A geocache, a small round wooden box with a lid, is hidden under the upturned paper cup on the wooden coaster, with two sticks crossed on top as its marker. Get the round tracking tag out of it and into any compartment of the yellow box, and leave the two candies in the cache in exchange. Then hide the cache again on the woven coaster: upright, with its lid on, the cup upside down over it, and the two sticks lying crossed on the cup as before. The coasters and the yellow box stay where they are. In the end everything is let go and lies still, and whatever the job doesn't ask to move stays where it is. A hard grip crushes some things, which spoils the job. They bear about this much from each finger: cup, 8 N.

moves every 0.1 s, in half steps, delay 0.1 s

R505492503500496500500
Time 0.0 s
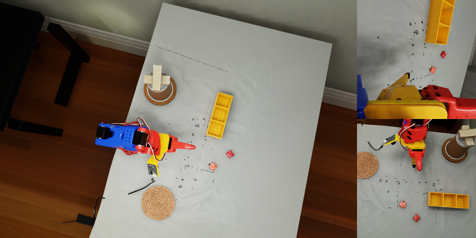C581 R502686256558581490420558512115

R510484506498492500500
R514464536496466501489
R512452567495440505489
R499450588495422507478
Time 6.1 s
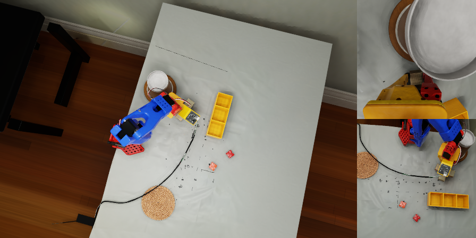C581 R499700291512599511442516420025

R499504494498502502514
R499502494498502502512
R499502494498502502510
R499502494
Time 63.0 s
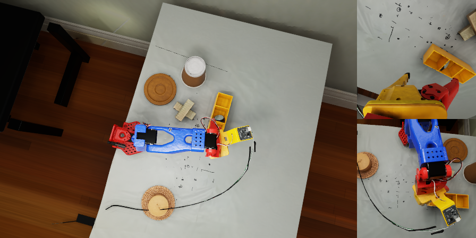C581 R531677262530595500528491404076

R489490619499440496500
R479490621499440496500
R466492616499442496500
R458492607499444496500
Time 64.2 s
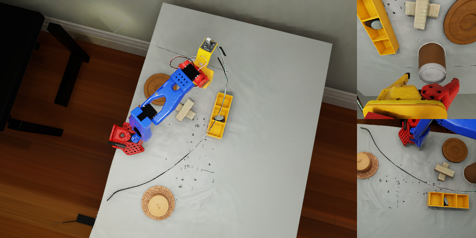C581 R518674308526594524587488452076

hold
R504498509500496500500
R506500517498494500500
R506504529500492500500
R508508535500490500500
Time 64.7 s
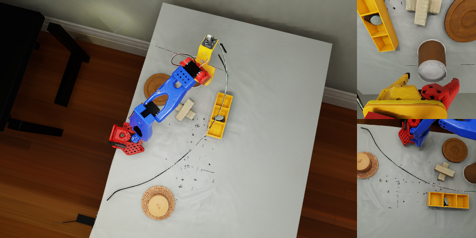C581 R519674311526594524588488454076

R505520525500492500500
R506532517
R503532505
R500532500
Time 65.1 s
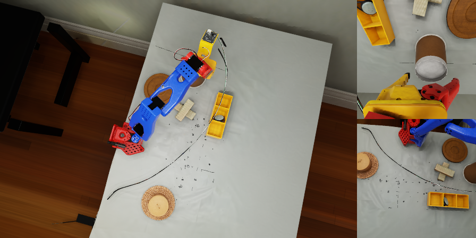C581 R520678315524594525590488458076

R494516501500498500495
R491500504502496498495
R493496504503496497495
R498498500500498500495
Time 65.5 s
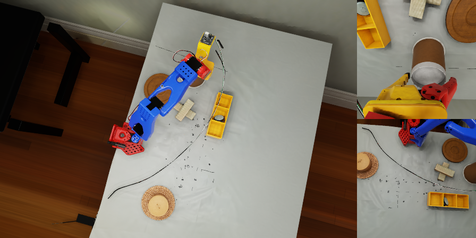C581 R519682316523594524591488459072

R502498500500500500495
R500496502502500498495
R500500500502500500495
R500500500500500500495
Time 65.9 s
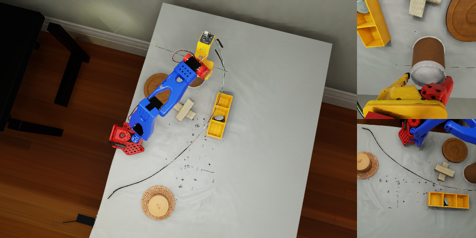C581 R519682316524594525591488460066

hold
hold
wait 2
R502500498500500500495
R500500500500500500495
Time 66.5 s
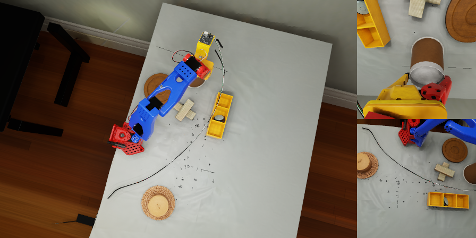C581 R518682316524594525591488460063

R500500500500500500495
R502500498500500500507
hold
hold
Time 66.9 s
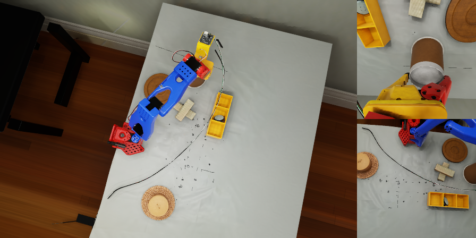C581 R518682316524594525591488460063

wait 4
R500488498
R499478496498502502500
R510456490502506500500
R519442482505510495500
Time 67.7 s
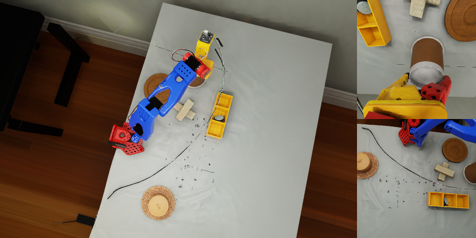C581 R518678316524594525591488460063

R542440448509526492500
R560440420512540487500
R562456399508548490500
R554470390505550493500
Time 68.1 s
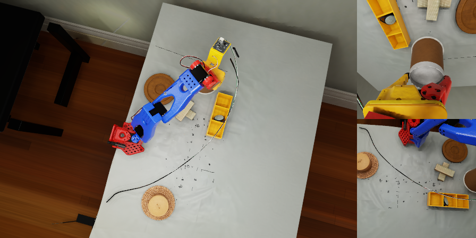C581 R527667304534591524580485442063

R544486382502550498500
R535492376500552500500
R518496375500552502500
R506498374499554504500
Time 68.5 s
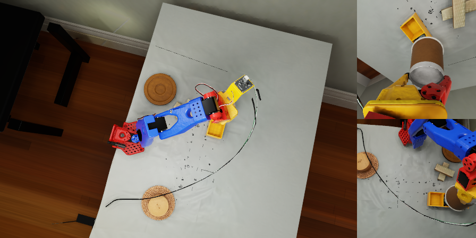C581 R535664279541591510554485417063

R491498373499554506500
R483498375501556504500
R471496375500558500500
R462496379500556500500
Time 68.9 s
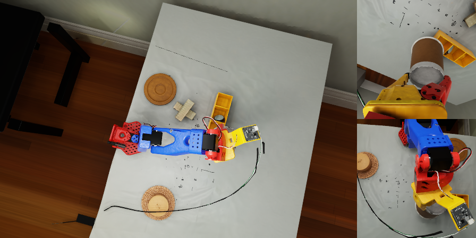C581 R533664253540592494519486403063

R447496387500556502500
R434498392500558502500
R421496400500560500500
R412498406502560502500
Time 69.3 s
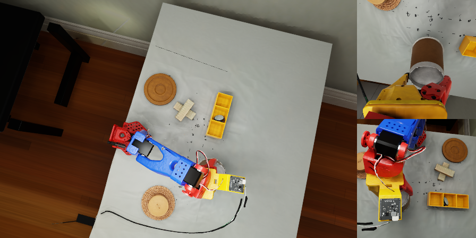C581 R521663230533592480478486403063

R405496420500560500500
R397496428500562500500
R392496443500560500500
R386498455502562502500
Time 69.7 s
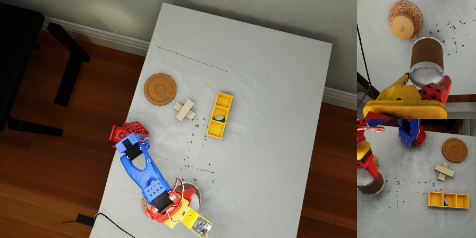C581 R501663214521593468440486421063

R404506472502552502500
R420512480504542501500
R457516491502522502500
R485520495500510500500
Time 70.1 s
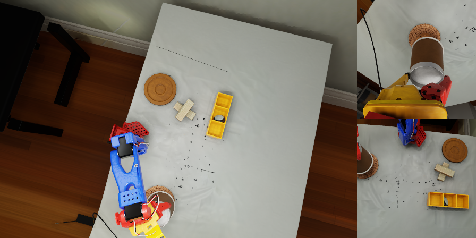C581 R483665209508594467418488444063

R496512499
hold
R497496497
R498498498
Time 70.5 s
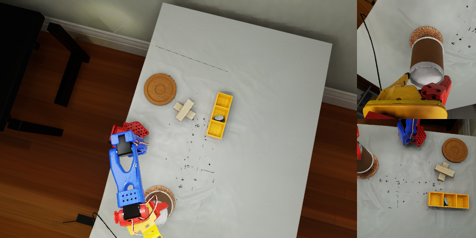C581 R482667209508594468417488446063

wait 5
R502508500
R504518501498498500500
R501532504
R503538503
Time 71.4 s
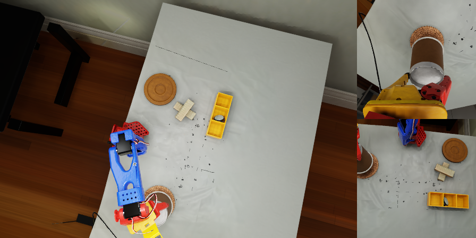C581 R482669208508594466417487446063

R503536503
R503534503
R500526502
R500520502
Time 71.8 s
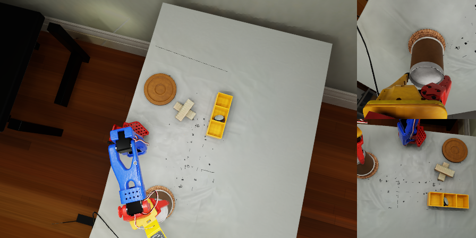C581 R482676209508594466417487446063

R502518502
R503520503
R501512504
R503504503
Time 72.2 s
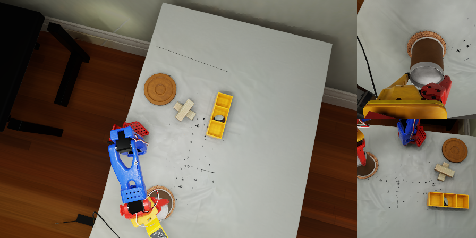C581 R482680209508594466417487446063

R502504502502498500514
R503504503502498502511
R503504503502498502508
hold
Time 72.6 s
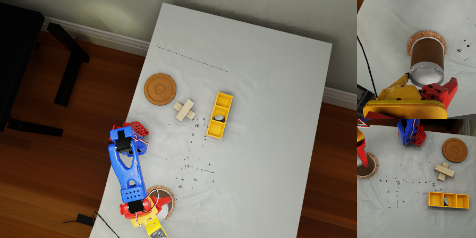C581 R482680209508593465417487446074

hold
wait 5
R496486499502504500500
R491470498502506500500
R511458502502502498500
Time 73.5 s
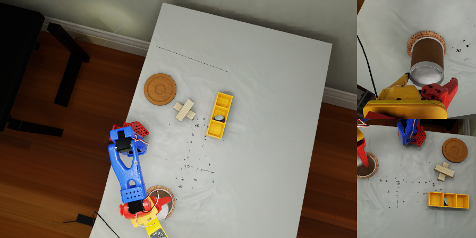C581 R482678209508594466417487446074

R529454512503498495500
R563468536506492490495
R586486555508488488495
R589500573510482490495
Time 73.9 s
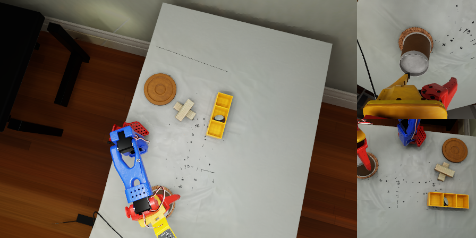C581 R490672213513595470417493444072

R584508584512482489500
R570514597515484493495
R560514606515482495495
R543514614516482499495
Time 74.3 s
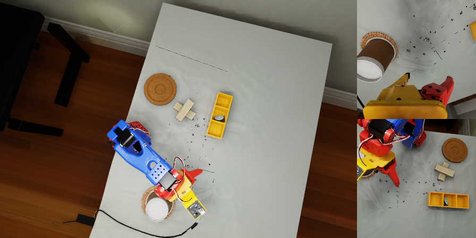C581 R507674232521596483424505435066

R530514618516482501495
R510514621515480503495
R495514622513480505495
R474516616511480506495
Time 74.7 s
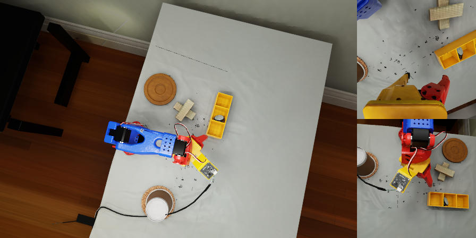C581 R512677256521598497432512428059

R459518613510478508495
R444526600508478510495
R435532588506478511495
R445544559504484507495
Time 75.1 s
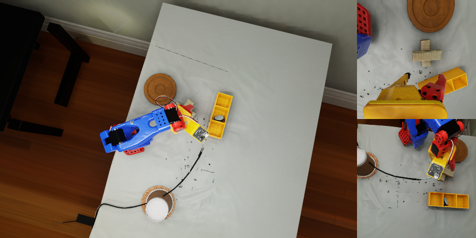C581 R502683279512599506440512421053

R457552536499488506495
R475542518499494504495
R489530506500496502495
R498516500500500500495
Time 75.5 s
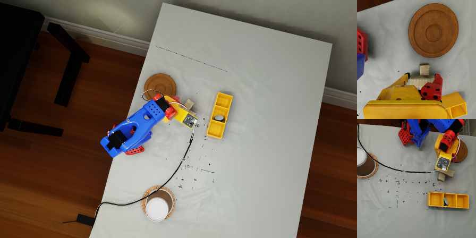C581 R495691286509599508446511417046

R498506500
hold
hold
hold
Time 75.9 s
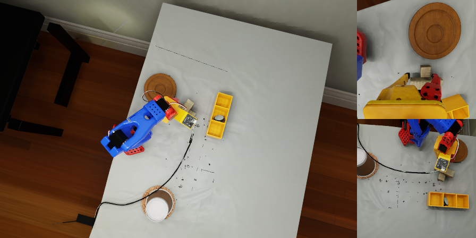C581 R495693286509599508446511416043

R510500508
R522500516500498498500
R524516515
R519534510500500500500
R507534503
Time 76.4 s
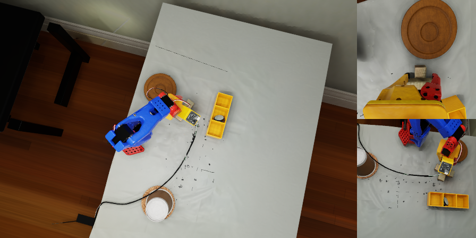C581 R498696288509599508446511416043

R502528500
R505514505500498500489
R506502511500496500489
R508496510502498498461
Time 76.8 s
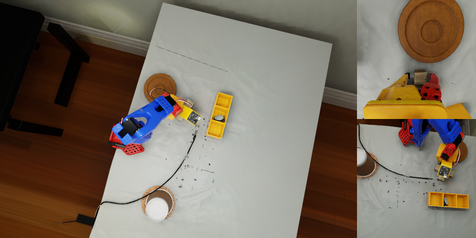C581 R498701289507600506446509416036

R505496505502498498467
R502498502502498498477
R502498502502500498477
R503498503502500498477
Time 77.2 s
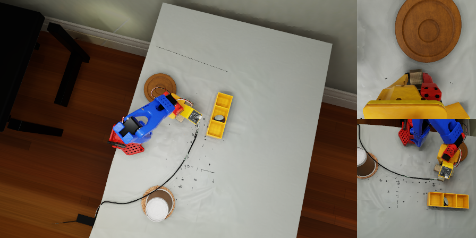C581 R499700289508599507446510416024

R503498503
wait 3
R502482498
R503466493498504500490
R531446471502528500490
R554434445502550498490
R562440415502572498490
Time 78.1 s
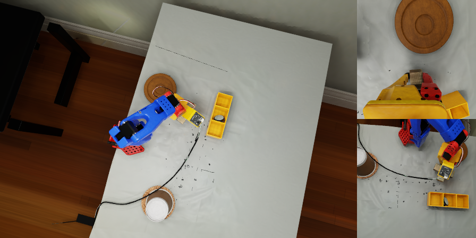C581 R502693286508599506437510423024

R559452395502580498490
R544456382500584498490
R526458376500582498490
R505462372500582500490
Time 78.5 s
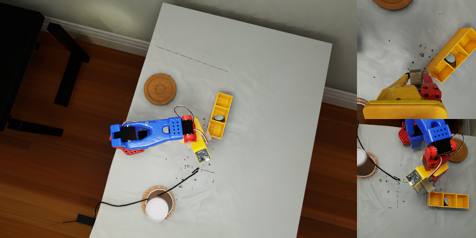C581 R513682264512599501406512468024

R489462373500582500490
R469462376499580496490
R453460377496580493490
R437462389491576486490
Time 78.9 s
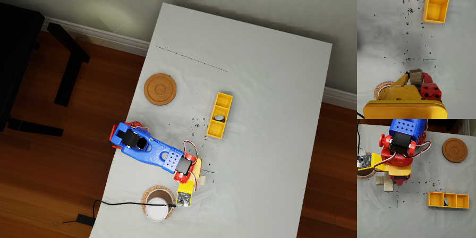C581 R510674238512599493404514524024

R426462395484576483490
R424480420490564492490
R428498442500554500490
R452516469511534506490
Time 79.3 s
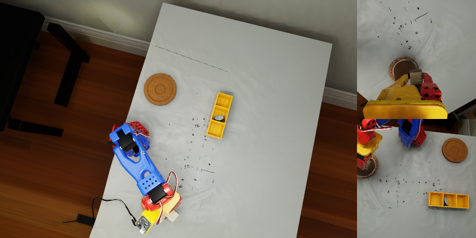C581 R495670220513597480427523565024

R477526487518516508490
R491526496514506507490
R495520495507504503490
R494512499
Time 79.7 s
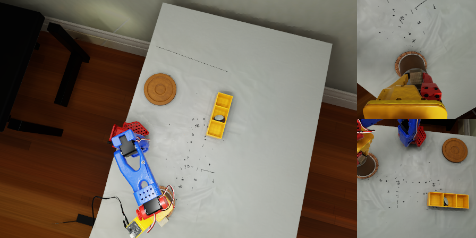C581 R491674217506599488433513573024

R494506499
R495500497500502500514
R495500497500504500512
R495500497500504500510
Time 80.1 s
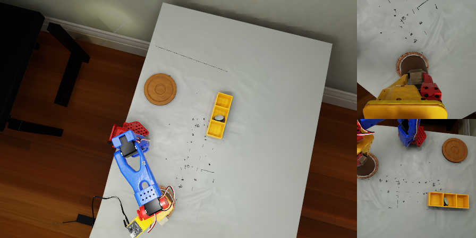C581 R491675217505599489433512574029

R496500499
hold
hold
hold
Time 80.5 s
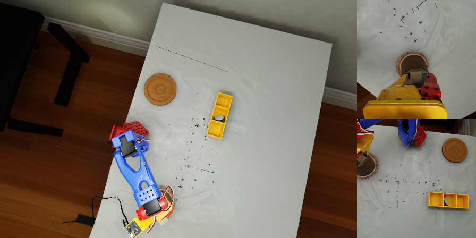C581 R491675217505599489434512574035

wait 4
R497482503493500497500
R495464505486502493500
R505456505477496489500
R516456507470490486500
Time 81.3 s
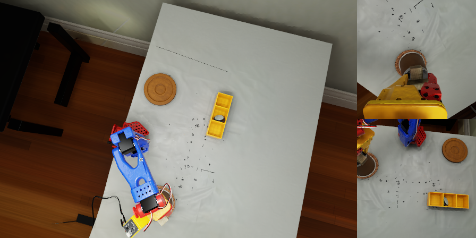C581 R490671217509598482435519574035

R546468531479468488505
R572486558490446494505
R579498583492432493508
R577500600492426490506
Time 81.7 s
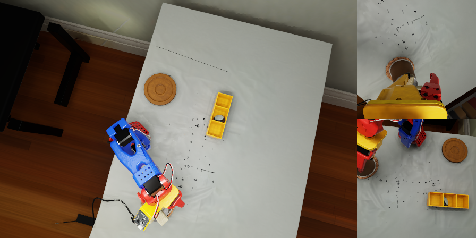C581 R500665225521594475421532552040

R560500598488430482508
R542502589487440478505
R524502564492458483500
R514500546495470487500
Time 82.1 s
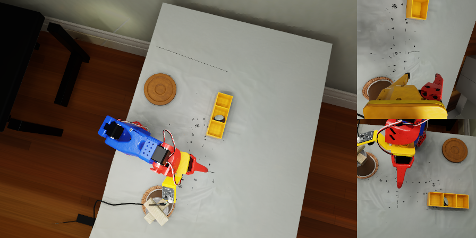C581 R511666243542589481411545511048

R507500525496484493500
R502500510500494498500
R501500504
R501500504
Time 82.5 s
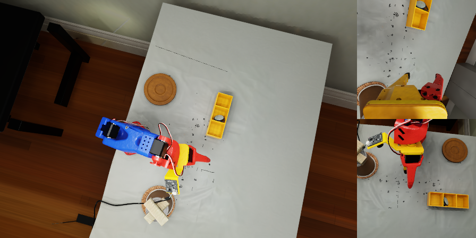C581 R512666247547586483413549503048

R501500506
R501500506
hold
hold
hold
